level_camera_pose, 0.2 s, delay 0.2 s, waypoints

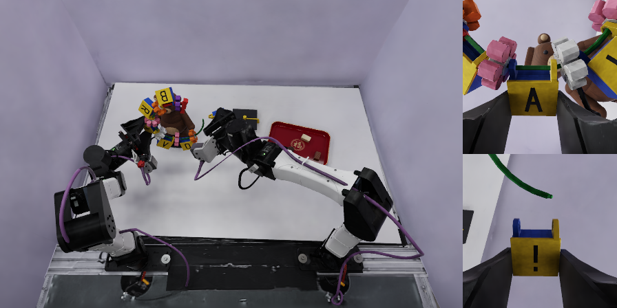R -29 686 541, -56 34 76, -30 -93 20, 42. L -266 721 540, 74 -8 67, 22 97 -12, 43. Camera 949, 0 86 52, 100 0 0
R493671385444534576470407520042 L433680385574492567522597488043

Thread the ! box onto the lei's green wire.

R485664386445523581479403513032 L433682385573493568520597488000
